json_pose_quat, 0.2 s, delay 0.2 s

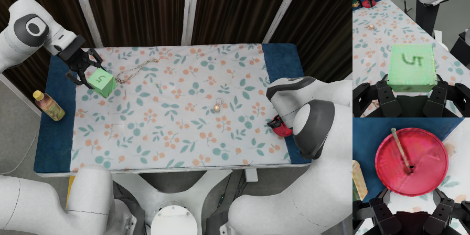R 466 -378 17, 15 19 -97, -80 60 -1, 72. L 459 339 233, -33 -62 -71, -88 47 0, 59. Camera -30 22 1121, 38 2 -92, 9 -100 2
{"right": {"position": [0.466, -0.378, 0.017], "rotation": [0.112, -0.443, 0.888, 0.052], "gripper": 0.072}, "left": {"position": [0.459, 0.339, 0.233], "rotation": [0.325, 0.475, -0.794, 0.197], "gripper": 0.059}}

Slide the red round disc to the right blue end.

{"right": {"position": [0.415, -0.417, 0.023], "rotation": [0.110, -0.488, 0.864, 0.062]}, "left": {"position": [0.459, 0.338, 0.233], "rotation": [0.325, 0.476, -0.793, 0.196], "gripper": 0.019}}
